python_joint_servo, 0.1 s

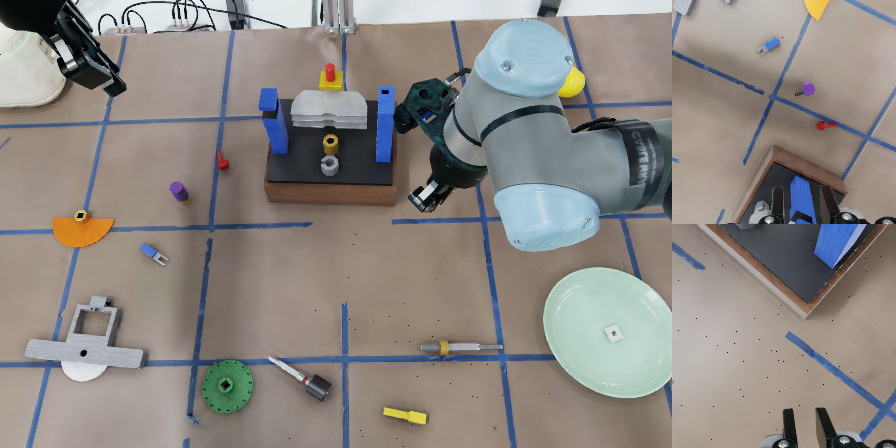R joints 98 -81 109 -125 -83 -33, 513 -141 158, 7 13 -99, 65 -76 -5, 18. L joints -84 -98 -80 -89 82 -110, 581 256 363, 6 -14 -99, 90 44 0, 28. Camera 177 -28 802, 42 4 -91, -1 -100 -5
right.servo_j([1.703, -1.407, 1.911, -2.185, -1.454, -0.574])
right.gripper.move(0.018)
left.servo_j([-1.470, -1.706, -1.395, -1.545, 1.437, -1.922])
left.gripper.move(0.028)

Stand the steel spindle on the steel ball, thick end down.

right.servo_j([1.585, -1.501, 2.088, -2.195, -1.385, -0.964])
left.gripper.move(0.027)
